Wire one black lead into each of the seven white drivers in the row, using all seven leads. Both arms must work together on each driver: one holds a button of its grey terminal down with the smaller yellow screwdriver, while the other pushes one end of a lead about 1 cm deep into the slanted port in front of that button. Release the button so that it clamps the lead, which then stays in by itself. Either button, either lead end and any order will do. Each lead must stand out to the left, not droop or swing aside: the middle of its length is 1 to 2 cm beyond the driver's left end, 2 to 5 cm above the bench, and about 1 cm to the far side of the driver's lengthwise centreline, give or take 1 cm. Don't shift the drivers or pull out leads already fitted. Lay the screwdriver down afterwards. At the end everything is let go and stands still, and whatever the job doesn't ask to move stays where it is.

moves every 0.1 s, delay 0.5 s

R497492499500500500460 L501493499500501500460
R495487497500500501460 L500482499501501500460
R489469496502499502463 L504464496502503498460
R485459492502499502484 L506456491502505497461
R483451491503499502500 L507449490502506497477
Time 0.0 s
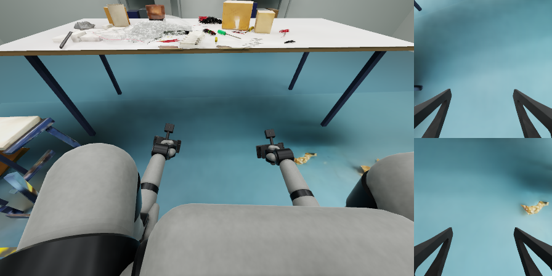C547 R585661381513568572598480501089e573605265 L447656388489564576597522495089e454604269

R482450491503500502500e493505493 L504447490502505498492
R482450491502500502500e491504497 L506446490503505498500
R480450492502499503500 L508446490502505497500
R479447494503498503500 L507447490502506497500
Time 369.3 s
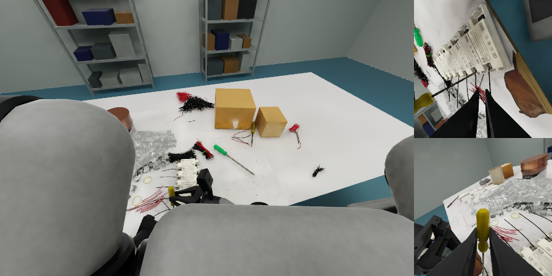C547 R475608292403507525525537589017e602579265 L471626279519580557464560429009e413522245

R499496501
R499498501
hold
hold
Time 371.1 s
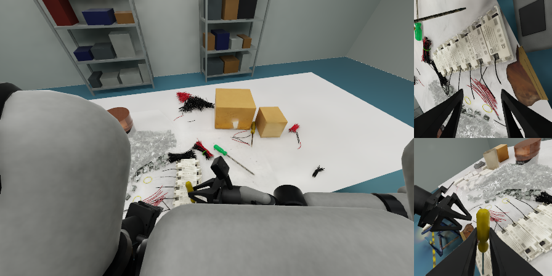C547 R492602294408531522533535588017e613554265 L465618282527585545475551418054e422502230

R514520519496500481490e487490524 L481498522488494490500
R516522520496500480490e484490527 L481500518486494489500
R515520521497499479490 L482501517486494489500
R514519520497499480490 L483501516486494490500
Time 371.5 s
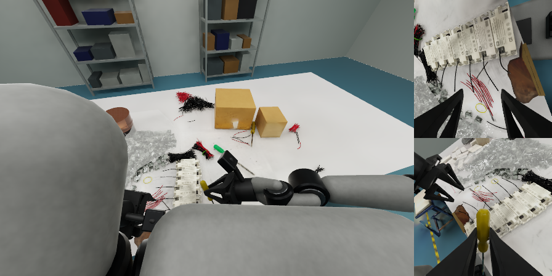C547 R502606296417553518540534585017e615542266 L460617286535588531489537408054e423501229

R514520519497500481490 L484502514486494489500
R514521519496500481490 L488502512490495492500
R514520520496499480490e466479531 L492503508493497495500
R513521519497499480490e453461535 L496503504496498498500
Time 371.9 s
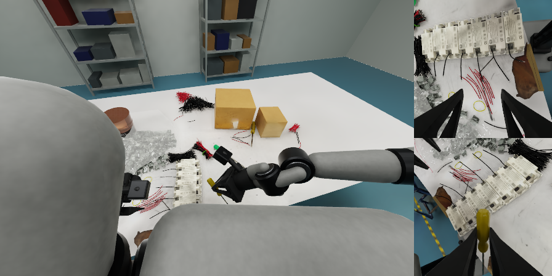C547 R508614302435575512548528583017e611539275 L453616294546587518501519402054e420503233

R512520521499499480490 L496503503
R504521518500499485490 L498503501
R501522509500499489490 L498503501
R502522501498499491490 L498502501
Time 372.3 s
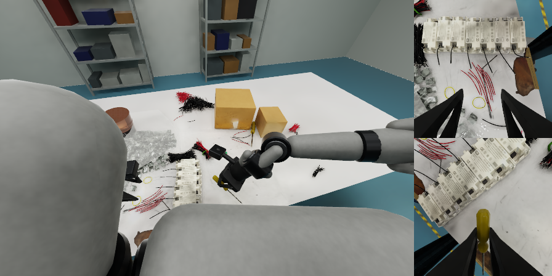C547 R515624310460592504555521581017e600538287 L448615299557582506509500400054e417507239

R503517503499499492490 L499502501
R502510505500500495490e479494506 L499502501
R504510500500499496490e482494504 L499502502
R502509503 L499501502
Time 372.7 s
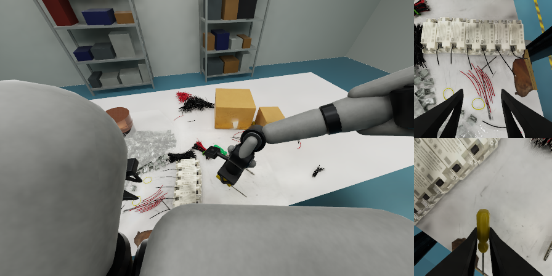C547 R518632315479598501558512581017e585528297 L447615300557582505509500400054e416507240

R501509502500500498490 L499501501
R503510500e485497503 L498501501
R504511498499501497490e482495502 L498501500
R502506502
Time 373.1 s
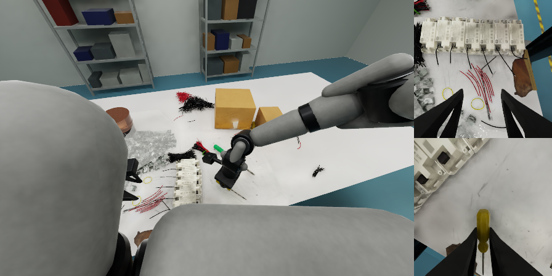C547 R519638315488599498558508581017e575528301 L447615300557582505510499401054e416507240

R498503505
R502505502
R502505502e492496500
R502503501e492496500
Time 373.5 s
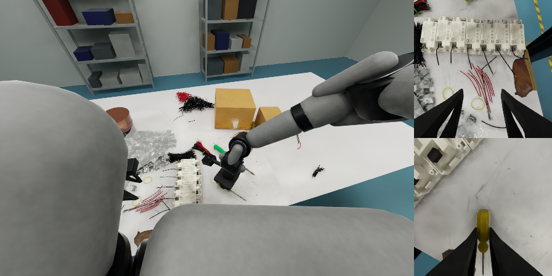C547 R519641315490599497558508581017e571527302 L447615300557582505510499401054e416507240

R502503500
R503503500
R503503500
R503502500
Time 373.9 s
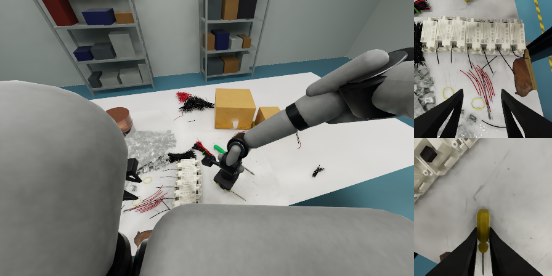C547 R518642316490600498558507581017e568526302 L447615300557582505510499401054e416507240

R503502500
R503502500
R503502500
R503502500
R503502500
R502502500
R502502500
R502502500500500500518
R503502500500500500518
R502502500500500500516
R495499500
R496500500
R496500500
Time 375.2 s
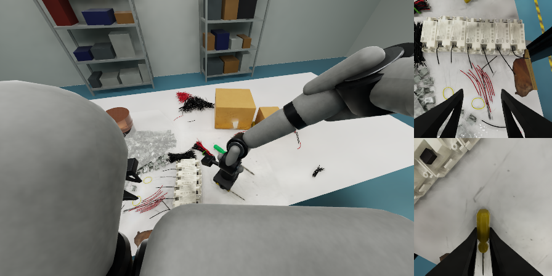C547 R518642316490600498558507581017e566525302 L447615300557582505510499401054e416507240

R497500500
R497493500
R499487500
R500471501502500502500
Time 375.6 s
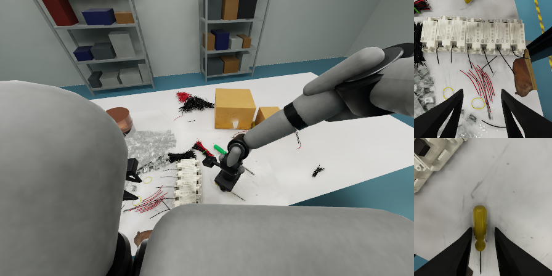C547 R520643315492600498559507581032e566525302 L447615300557582505510499401054e416507240

R502459502504500504500e509460484
R502454503506501507500e514455478
R503453506508501508500
R505466503506501506500
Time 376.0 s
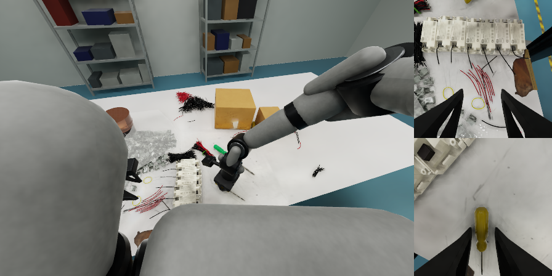C547 R518641315490599498558507581033e567522301 L447615300557582505510499401054e416507240

R504478504505501504500
R502490503502500502500
R500496500e498494496
hold
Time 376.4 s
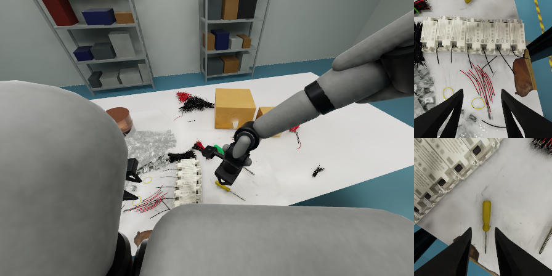C547 R518624315480598504558508581033e571510296 L447615300557582505510499401054e416507240

R502500501
R502501500
R502501500
hold
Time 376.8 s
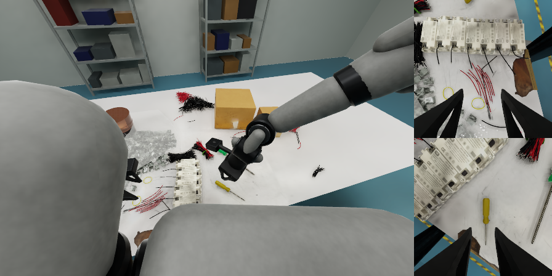C547 R518618315476597507558508581033e575504291 L447615300557582505510499401054e416507240

hold
hold
hold
L505502501500499502495
L509502501499498504495
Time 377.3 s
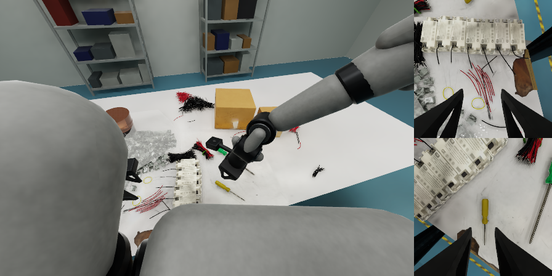C547 R518618316477597508558507581033e575503290 L447615300557582505510499401054e416507240

L520501502499496508492
L526501502498494513492
L532501502498493514492
L532501503498493515492
L530506503498494513492
L527509503499496510492
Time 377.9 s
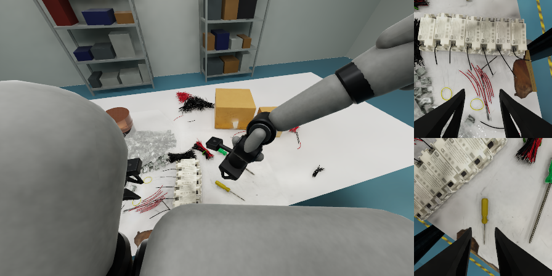C547 R519618316477597508558507581033e575503290 L450617300551586505514498401047e416507240

L517508501499498506492
L513509500499499502492
L507513499499499501492
L505514499499499502492
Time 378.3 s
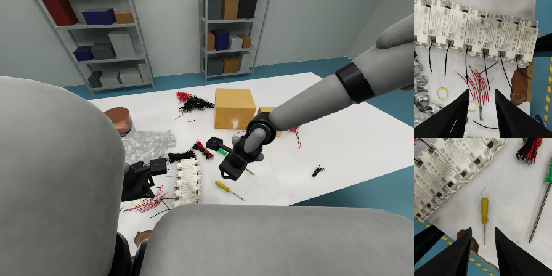C547 R519618316477597508558507581033e575503290 L459618300532595506525498403035e416508241

L502512500500499502494e503505513
L502510500500499501500e504502511
L502502509503501502500
L503500512504501501500
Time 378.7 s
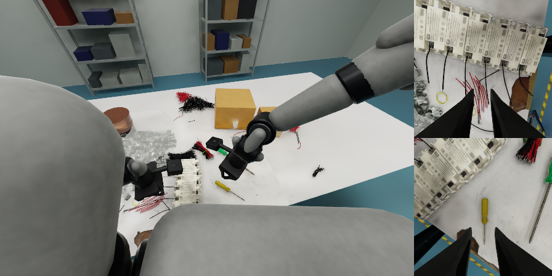C547 R519618316477597508558507581033e575503290 L466621301524597506529499404020e414514249

L501506503500499501500
L499509502
L501506502
L500503500
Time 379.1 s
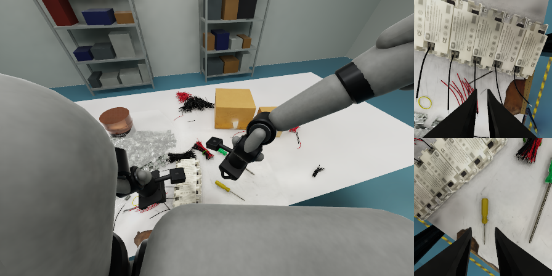C547 R519618316477597508558507581033e575503290 L466626298522598504531497405014e414517253

hold
Le503498503
Le503498503
L500499504
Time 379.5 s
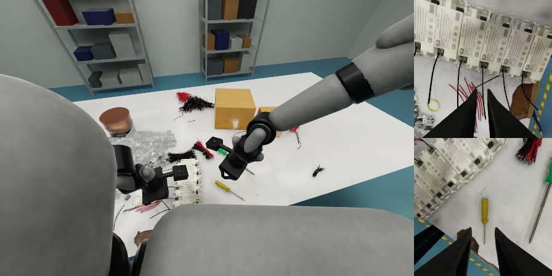C547 R519618316477597508558507581033e575503290 L467627300521598505531499405014e414518255

L501500503
hold
hold
hold
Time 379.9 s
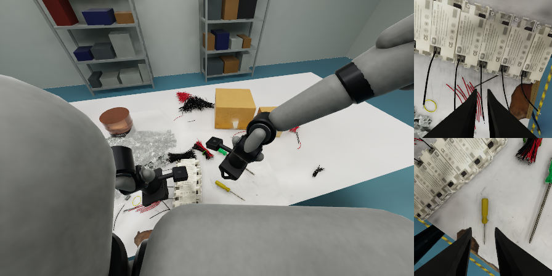C547 R519618316477597508558507581033e575503290 L466628299520598504531497405014e415518256

hold
L499502499
hold
hold
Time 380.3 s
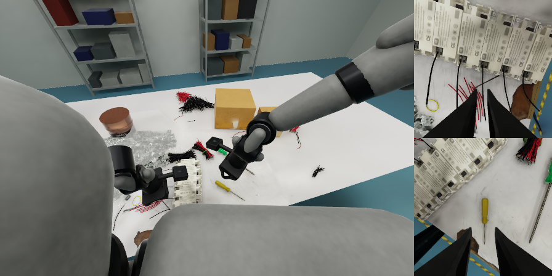C547 R519618316477597508558507581033e575503290 L466628301520598506531499405014e415518256

hold
hold
hold
L501507500
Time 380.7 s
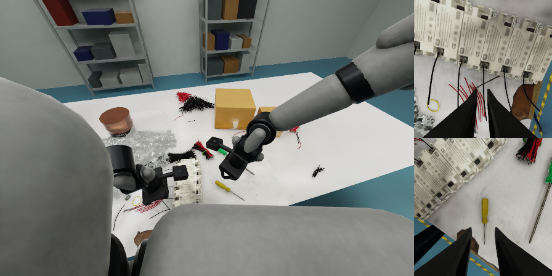C547 R519618316477597508558507581033e575503290 L466628301520598506531499405014e415518257

L502511500
L503512500
L503508498
L502507499
L502508500
L502510499
L502508499
L502507500
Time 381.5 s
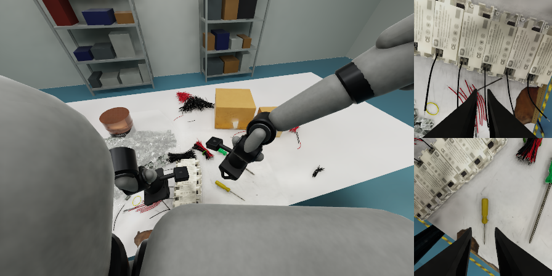C547 R519618316477597508558507581033e575503290 L467631301520598506531500405014e415520259

L501506501e503502508
L501504501e503501506
hold
L501500502
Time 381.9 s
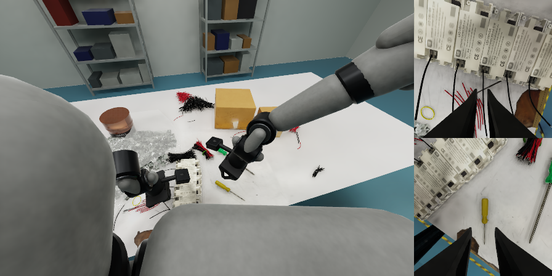C547 R519618316477597508558507581033e575503290 L467633301520598506531499405014e415521260

L501500502
L501500502
hold
hold
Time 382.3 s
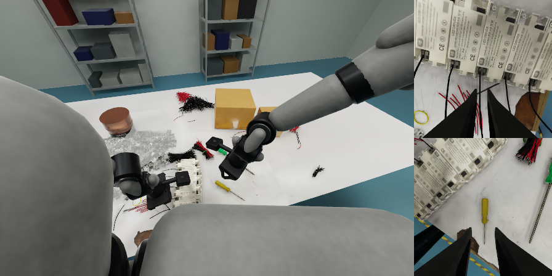C547 R519618316477597508558507581033e575503290 L467635300520598504531498405014e416522262

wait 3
L500501501
L499501502
L500501501500500501495
L500501500500500501495
L500501500500500500495
L499501499500500500495
L500501499
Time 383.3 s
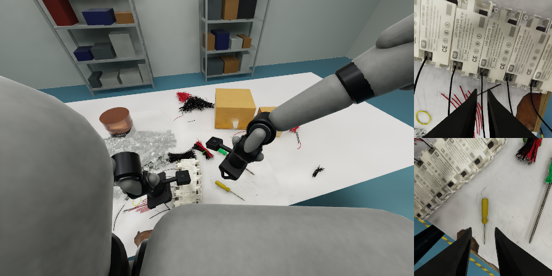C547 R519618316477597508558507581033e575503290 L468635301520598505531499405014e416522263

L499502499
hold
hold
L501500499499500504500
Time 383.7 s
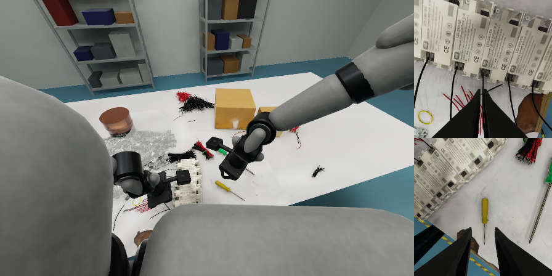C547 R519618316477597508558507581033e575503290 L468635301520598506531499405002e416522263

L501500499498500508500
L503499501499500509500
L504499502499500509500
L504499502499500509500
L505499501499501509500
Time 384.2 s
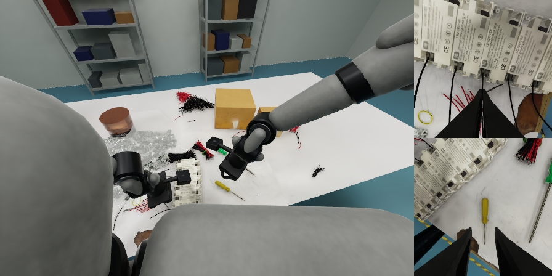C547 R519618316477597508558507581033e575503290 L467635301517598505531500405002e416523264

L505500499499501504500
L505501499
L503501499
L502501499
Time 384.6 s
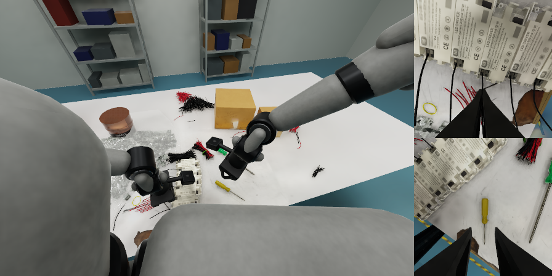C547 R519618316477597508558507581033e575503290 L467634302503600504532503405002e417526269

L502501499
L502501499
L502501499
hold
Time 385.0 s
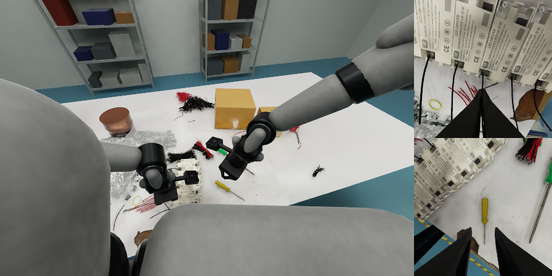C547 R519618316477597508558507581033e575503290 L468634302499600504530504405002e419528273

hold
hold
hold
L501501499
L501502499
L501502499500500500513
L500501499500500500513
L500501499500500500510
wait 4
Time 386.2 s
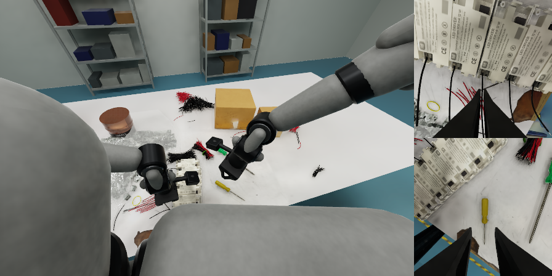C547 R519618316477597508558507581033e575503290 L468634301499600504530504405012e419528273

L500498500
L501495500
L501490501
L501487501
L500487502
L499490502
L499495502
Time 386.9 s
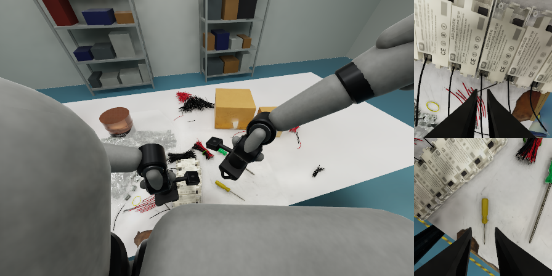C547 R519618316477597508558507581033e575503290 L469633301500600503530503405013e418527272

L499498501e503495502
Le503496502
L497500502
L497501502
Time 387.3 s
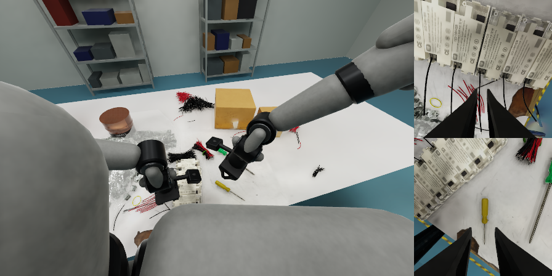C547 R519618316477597508558507581033e575503290 L470629301500600504530504405013e418525271

L497502502
L498502501
hold
hold
